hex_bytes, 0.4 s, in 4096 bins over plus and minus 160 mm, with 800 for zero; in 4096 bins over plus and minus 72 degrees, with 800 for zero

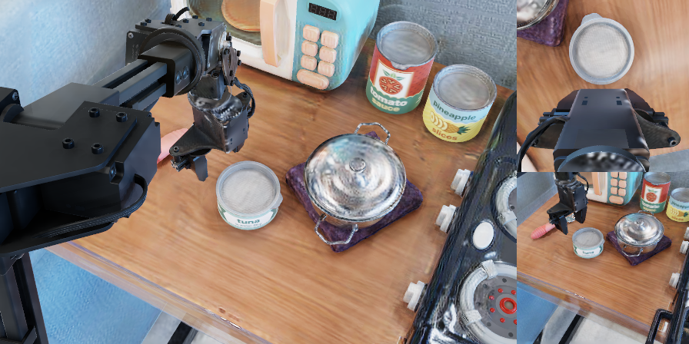R -45 535 377, 1 100 1, -70 1 -71, 39. Camera 582, 0 83 55, 100 0 0

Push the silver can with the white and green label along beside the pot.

93185C8AC7F6806804466
